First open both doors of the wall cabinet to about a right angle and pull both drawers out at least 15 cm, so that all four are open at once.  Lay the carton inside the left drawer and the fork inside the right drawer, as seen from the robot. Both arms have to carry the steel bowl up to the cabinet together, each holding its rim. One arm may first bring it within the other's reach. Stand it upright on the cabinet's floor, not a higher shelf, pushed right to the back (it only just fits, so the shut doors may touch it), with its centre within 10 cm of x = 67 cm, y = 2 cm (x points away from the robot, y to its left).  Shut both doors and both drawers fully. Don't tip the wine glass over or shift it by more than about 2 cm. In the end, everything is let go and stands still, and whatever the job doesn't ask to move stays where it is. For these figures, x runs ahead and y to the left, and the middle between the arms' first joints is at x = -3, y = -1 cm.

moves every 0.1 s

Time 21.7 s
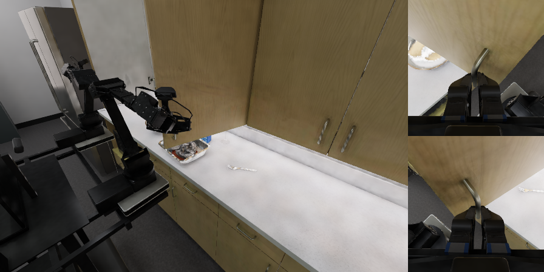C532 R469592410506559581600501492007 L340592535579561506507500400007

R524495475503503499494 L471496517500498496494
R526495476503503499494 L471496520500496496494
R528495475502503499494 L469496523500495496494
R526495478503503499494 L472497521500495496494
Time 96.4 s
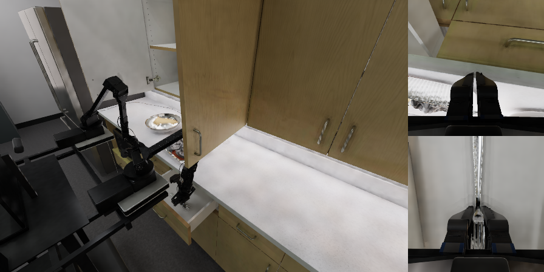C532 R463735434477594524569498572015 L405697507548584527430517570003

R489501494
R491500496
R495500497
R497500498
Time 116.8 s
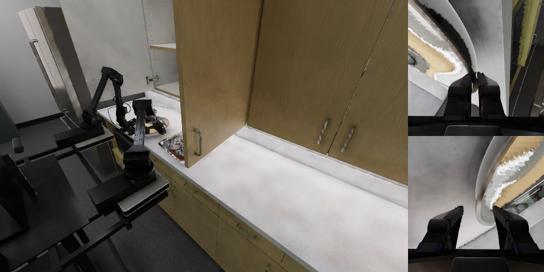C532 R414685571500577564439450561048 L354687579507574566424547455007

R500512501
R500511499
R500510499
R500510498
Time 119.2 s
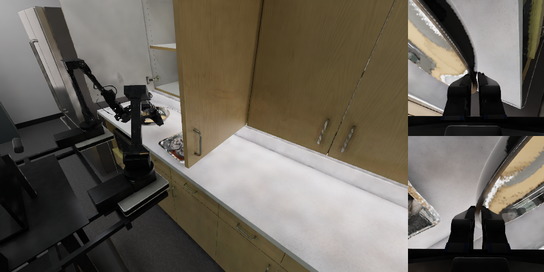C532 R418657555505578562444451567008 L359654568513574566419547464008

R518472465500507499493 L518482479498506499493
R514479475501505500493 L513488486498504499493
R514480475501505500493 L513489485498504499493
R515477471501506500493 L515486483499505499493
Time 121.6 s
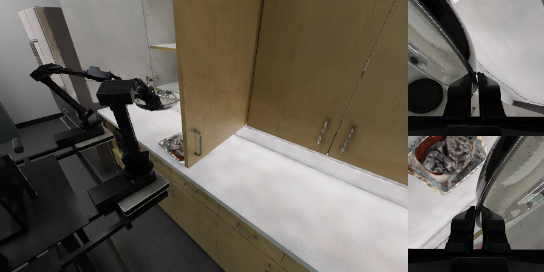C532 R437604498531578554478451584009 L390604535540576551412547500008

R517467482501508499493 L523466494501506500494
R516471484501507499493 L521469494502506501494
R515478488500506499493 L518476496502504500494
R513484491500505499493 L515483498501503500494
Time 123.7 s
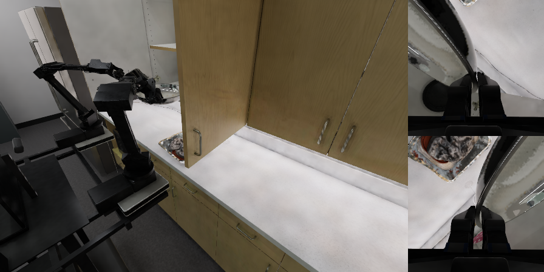C532 R442593492536578551485451586009 L398593533544575549412547507007

R511500508500501500493 L511500510500501500494
R515501511 L516501514500502500494
R519501514500502500493 L522501519500503500494
R522500516500503500493 L525501522
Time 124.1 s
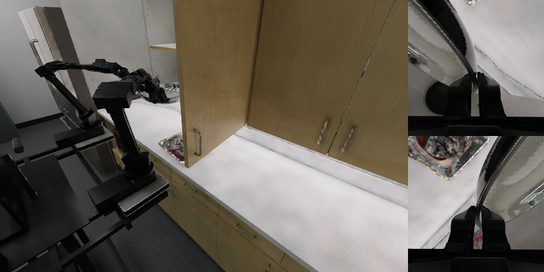C532 R448594495538578550487451586009 L404593537545575548412546510007

R524501518500503500493 L527501524500503500494
R524501519500503500493 L528501524499503499494
R525500520500503500493 L530501525499503499494
R526500520500503500493 L531500525499503499494
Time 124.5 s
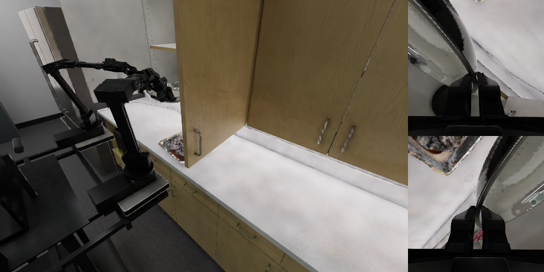C532 R456595502540578548491451587009 L415594546547576546412546514007

R527499522 L530500526500503499494
R527499523501502500493 L530501527
R517497515 L519499519500501499494
R516497518 L519499520
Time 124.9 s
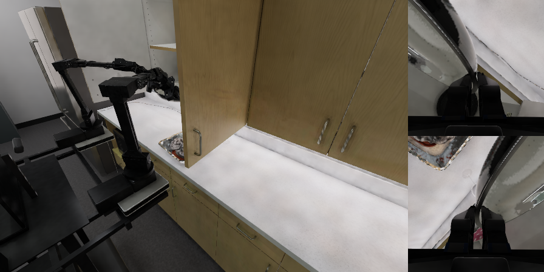C532 R465595508542578546494452587009 L425595553548576545412546516007

R520496524 L521498525499501499494
R525498530 L526500531
R526497532 L526498532
R517496522 L517497521
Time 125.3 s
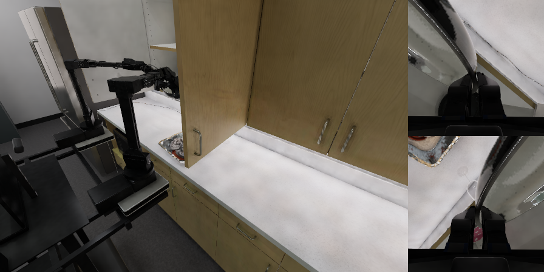C532 R474597517541579545495452588009 L434596562547576544412545517007

R516495523 L517496522
R521495527 L521496526
R517494521 L516496521
R517494522 L517495522
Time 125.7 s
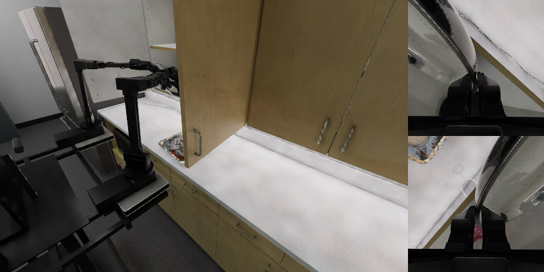C532 R481597524541579545495453588009 L441597570547577544412545516007

R520494526 L521495525
R517493523 L517495522
R517493524 L518494523
R520493528 L521494527
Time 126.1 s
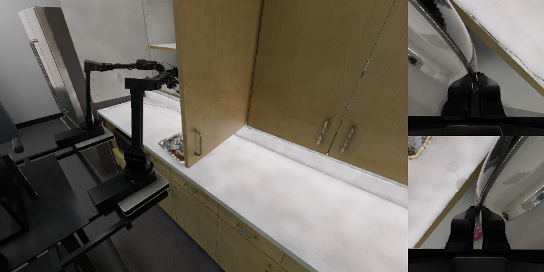C532 R489598532541579545495453588009 L449598578547577543412545516007

R516492523503499500493 L518494522
R513492519 L515494518
R512492519503499500493 L514493518
R510494517503498500493 L512495515
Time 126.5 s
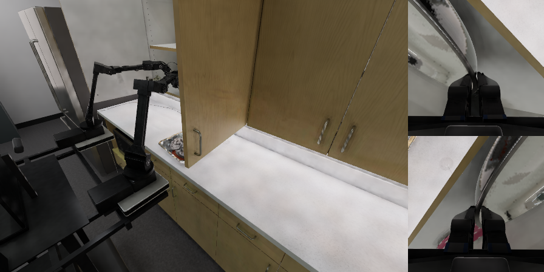C532 R495600539542579545495453588009 L455599584547577544412545517007

R508494514503498500493 L509495512
R505494512 L507496510
R505495511 L507497510
R505496511 L507497510
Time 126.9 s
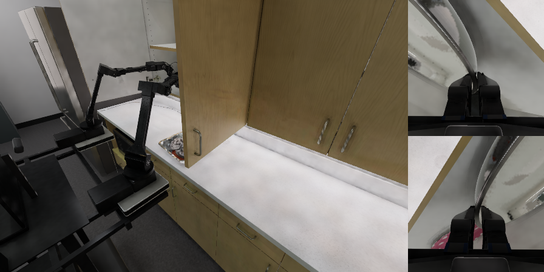C532 R499600543542579546494452588009 L459600588548576544412545517007

R504497511 L506498510
R504497511 L506497510
R502498511 L506498510
R502498510 L505498510
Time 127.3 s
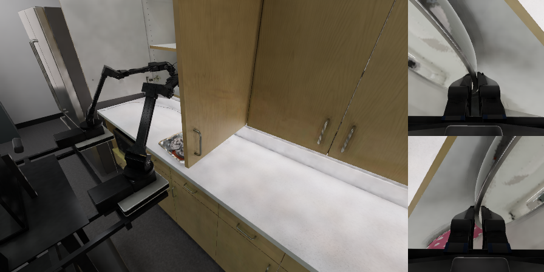C532 R501600545542579545495452588009 L461601590547577544412544517007

R503500510 L505499510
R503499512502498500492 L506498510501500497494
R505498512503498499492 L507499510501500496494
R505497512504498498492 L507498510501500496494
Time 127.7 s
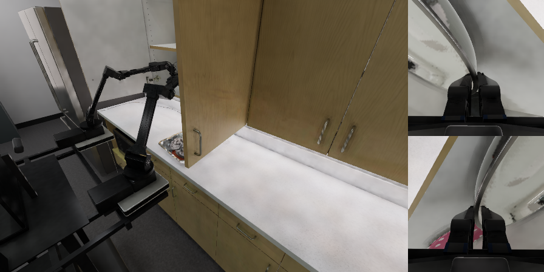C532 R501600545540580544496454589009 L461601591546577543411543517007

R500500500500500500492 L500500500500500500494
R500500500 L500500500500500500494
hold
hold
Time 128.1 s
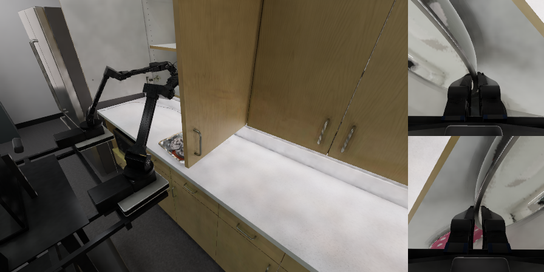C532 R501600545540581543497454589009 L462601591546577544412543518007

L498500500
L498500500
L498500500
L498500500
L498499500
hold
R500500502 L499499500
R501500503 L500500501
R502500503 L501499503
R502499505 L501499505
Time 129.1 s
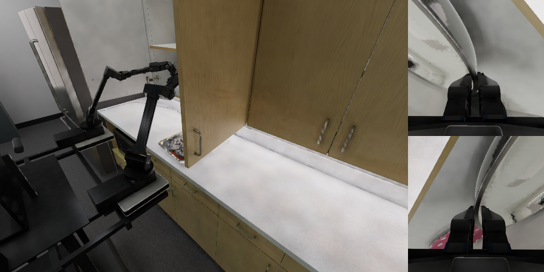C532 R501600545540581542498455589009 L462601591546577543411543517007

R504500507 L503498505
R504499508 L503499506
R505499509 L504500507
R505499509503499499491 L504498508
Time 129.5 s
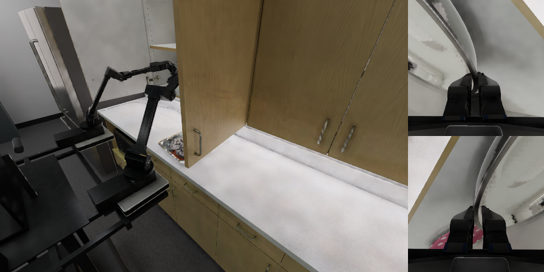C532 R501601545540583540498457590010 L462601591545579542411542516008

R505496510504499499491 L504499508
R506497509504499499491 L504498508
R505497509504499499491 L504497508502501498493
R505497510504498499491 L505499508
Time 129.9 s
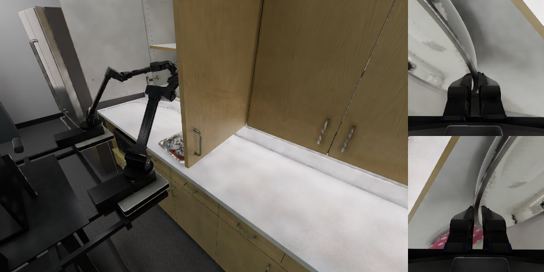C532 R501601545540583539499458591010 L462601591544579542410542516008

R505497510504498499491 L504497508502500498493
R506497509504499499491 L504498508502500498493
R505497509505499499491 L504498508502500498493
R505497510505498498491 L505498507502501497493
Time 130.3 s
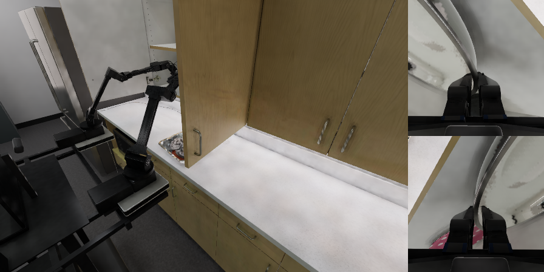C532 R501601545539583539499458591010 L462601591544579542410541516008

R506498509504499499491 L504498508503501497493
R505498510504499499491 L504498508503500497493
R505497509505498498491 L505497508502500498493
R505497510505498498491 L505498507502500498493
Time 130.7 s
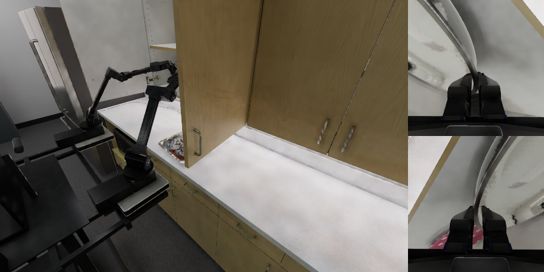C532 R501601545539583539499458591010 L462601591544579542410541516008

R506498509504499499491 L505498507502500498493
R505498509504499499491 L505497507503501497493
R505497510505498498491 L505498507503501497493
R505497510505498498491 L505499507502501498493
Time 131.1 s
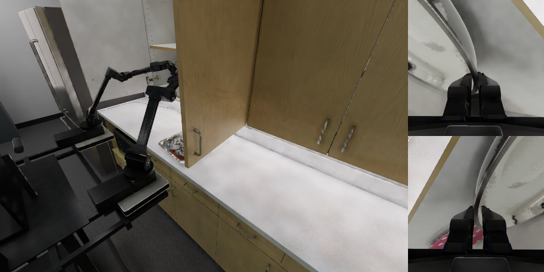C532 R501601545539583539499458591010 L462601591544579542410541516008

R505498510505498499491 L505498507502500498493
R505497510505498498491 L505497507503501497493
R505498509505498498491 L504498508502500497493
R506498509505499499491 L505497508503501497493
R505497510505498498491 L504497508503500497493
R505497509505498498491 L504498507502500497493
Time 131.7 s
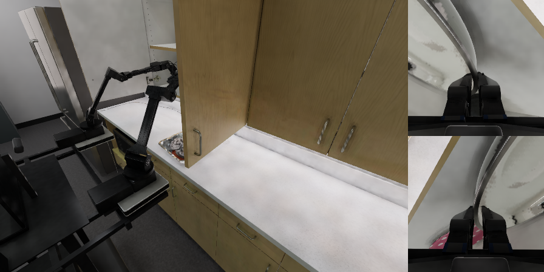C532 R501601545539583539499458591010 L462601591544579542410541516008

R504497508505498498491 L503498506502500498493
R502499507505498499491 L502499505502500498493
R501499505505499499491 L500498502502500497493
R500500504504499499491 L500498502502500498493
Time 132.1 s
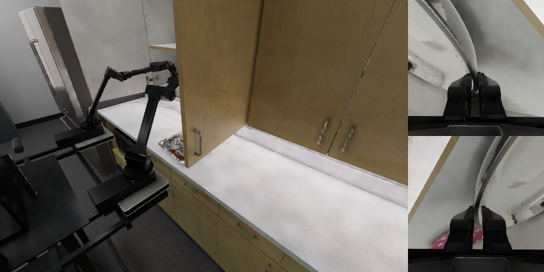C532 R501601545540582540498457590010 L462601591545578543411543517008

R500500503503499499491 L499499501
R500499503503499499521 L499498501501500499524
R500498503503499499521 L499499501501500500524
R498499503501498499516 L500496500501501499517
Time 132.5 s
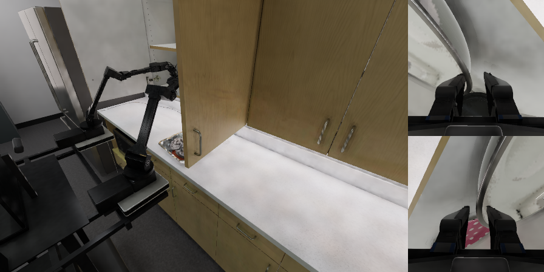C532 R506602543542581541501455589028 L461602593545578544411543515029

R485495507501495500500 L504495496
R482495507501495500500 L505494496
R483497507501495500500 L504494496
R485495506501496500500 L503494496
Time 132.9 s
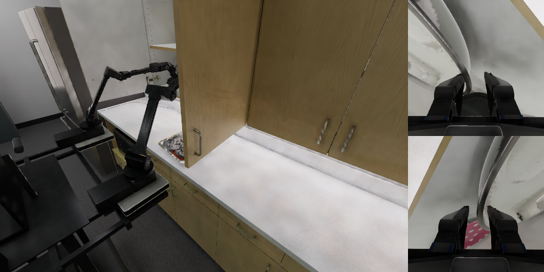C532 R505603544541581541500455589030 L461603593545578544411543516030

R488492504501497500500 L503495496
R492492502 L503494496
R496489499 L501494496
R497488497 L500491494
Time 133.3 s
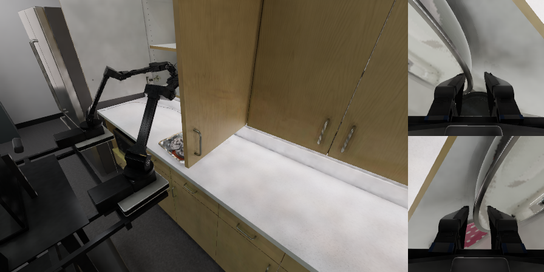C532 R502601545541581542498455589030 L461601593546577544411543516030

R494486495 L496487491
R492485492 L492485489
R490482490 L491486487
R490482489 L490484486
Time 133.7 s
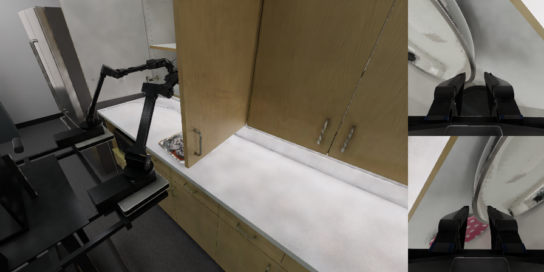C532 R499595542540581543497454589030 L458595590547577544412544517030

R492487491 L492490490
R495491493 L495495491
R498497496 L497500495
R500500498 L499502497
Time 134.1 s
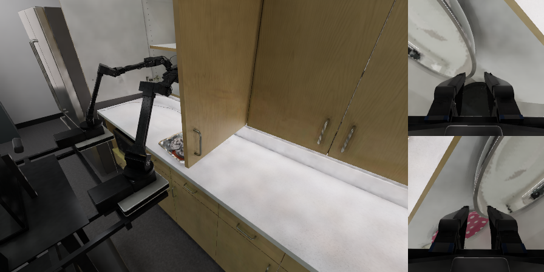C532 R498592540540581543497454589030 L456592588547577544412544517030

L499503498
L500504498
L500503499
R500502499 L500503499
L501502499
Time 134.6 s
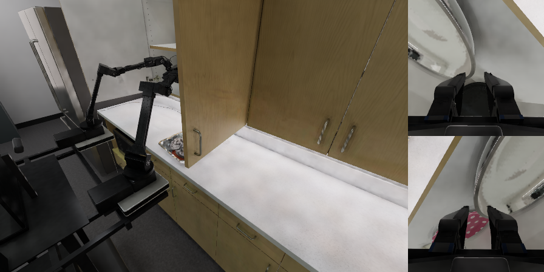C532 R498592540540581543497454589030 L456592588546577544412544517030

L501502499
L500503499
hold
hold
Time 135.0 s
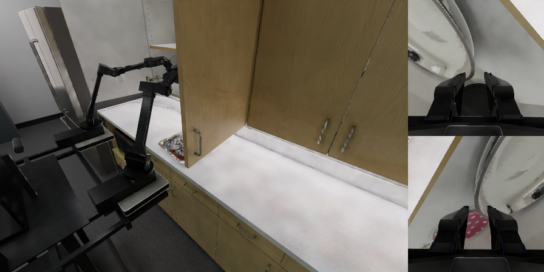C532 R498592540541581543497454589030 L456593587546577543411543517030

hold
hold
R499498497500501501500 L496499499499499501500
R499499492499502503500 L492497497498498501500
R497497485499502504500 L484495494496496500500
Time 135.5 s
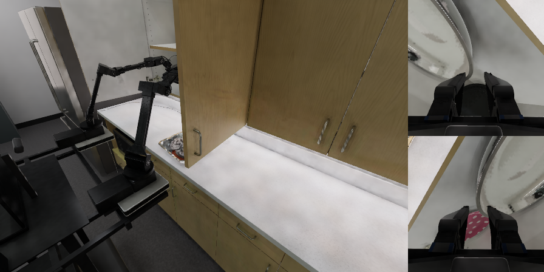C532 R497592539540582542499455589030 L455593587545578543411543515030

R497495479498503506500 L477493492494495500500
R497493470498505508500 L469492489492494501500
R497492465498507509500 L464492489490493501500
R499493461498508510500 L459491490490491501500
